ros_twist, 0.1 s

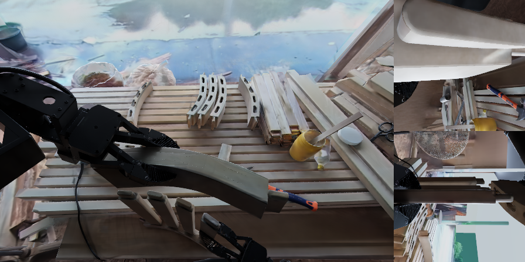R 230 -1 207, 67 74 7, 74 -67 0, 17. L 311 53 461, -36 -83 -42, 92 -40 0, 34. Camera 163 36 761, 57 -11 -81, -19 -98 0

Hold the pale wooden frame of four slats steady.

right_twist: {linear: {x: 0.000, y: 0.000, z: 0.000}, angular: {x: 0.00, y: 0.00, z: 0.00}}
right_gripper: {position: 0.000}
left_twist: {linear: {x: -0.057, y: 0.093, z: -0.055}, angular: {x: 0.35, y: -0.20, z: -0.17}}
left_gripper: {position: 0.000}
